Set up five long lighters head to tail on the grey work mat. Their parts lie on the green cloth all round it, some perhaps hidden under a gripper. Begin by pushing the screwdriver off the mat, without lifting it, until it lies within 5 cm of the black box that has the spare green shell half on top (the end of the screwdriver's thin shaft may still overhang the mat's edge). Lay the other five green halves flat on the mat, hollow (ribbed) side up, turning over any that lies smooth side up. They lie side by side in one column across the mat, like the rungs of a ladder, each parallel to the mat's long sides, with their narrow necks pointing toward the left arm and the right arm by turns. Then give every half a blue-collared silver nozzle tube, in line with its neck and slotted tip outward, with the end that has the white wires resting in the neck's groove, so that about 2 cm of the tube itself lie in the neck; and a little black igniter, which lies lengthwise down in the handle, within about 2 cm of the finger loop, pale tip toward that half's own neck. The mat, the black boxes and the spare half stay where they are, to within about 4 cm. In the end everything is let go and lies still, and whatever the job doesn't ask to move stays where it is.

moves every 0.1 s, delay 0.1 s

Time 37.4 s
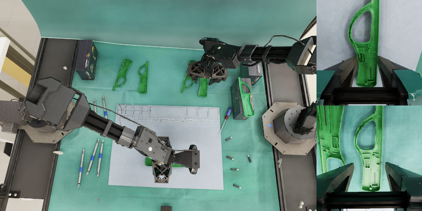C570 R550726356502600501599498489050 L506726272500600503497503400030

R501503497
R501502497
hold
hold
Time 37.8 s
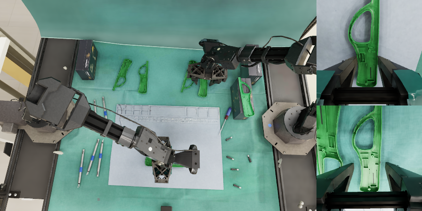C570 R550727355503600500599497489050 L506726272500600503497503400030

hold
hold
R501501500500500500470 L501501500
R500501500500500500470 L501504500
R500500500500500500483 L501504500
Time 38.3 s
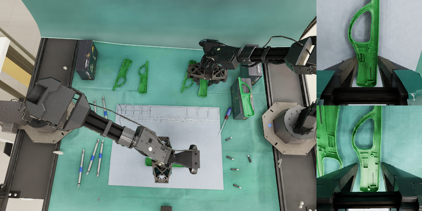C570 R550727355503600500599497490034 L506727272500600503497503400030

R500500500500500500489 L500504501
R497493502501500501489 L500503501500501500514
R493486504502500503489 L500502501500501500510
R497474503502500503490 L500501501500500500506
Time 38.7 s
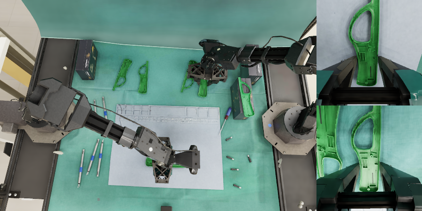C570 R551727355503600500599497490031 L506727272501600503496503400036

R501463503502499503490 L499502501
R504460483502489503490 L499495500
R506463464501480503490 L500490500
R507476443501470502490 L497476502500499499500
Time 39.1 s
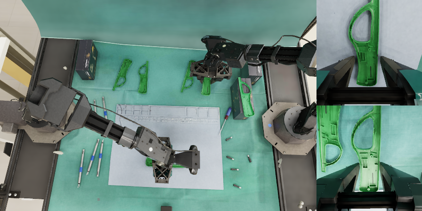C570 R552718352502600501600498497031 L506727272500600503496503400040

R508487432501465501490 L495463505
R505494427500463501490 L481459525499490498500
R501496427500463501490 L466466547500481499500
R494497428500463501490 L457478566500473499510
